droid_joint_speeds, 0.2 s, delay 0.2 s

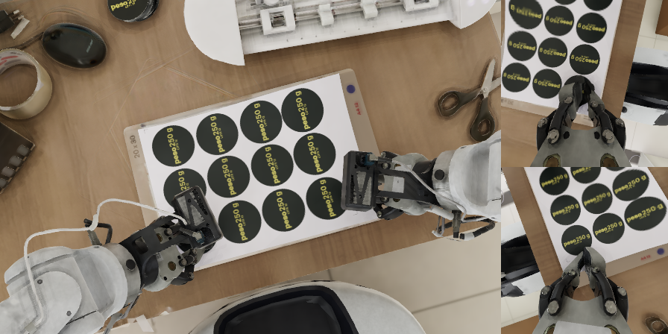R joints -93 -47 70 -110 -63 -41 38, 303 -136 21, 23 64 -74, 94 -34 0, 0. L joints 51 -36 -13 -106 55 -18 -20, 289 83 21, 15 -66 -73, -98 -21 -1, 0. Camera 216 34 904, 17 -5 -98, -26 -97 0

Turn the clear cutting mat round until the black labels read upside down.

[0.30, 0.19, -0.34, 0.10, 0.14, 0.13, -0.09, 1.00, 0.28, 0.01, -0.16, -0.16, 0.10, 0.12, -0.12, 1.00]
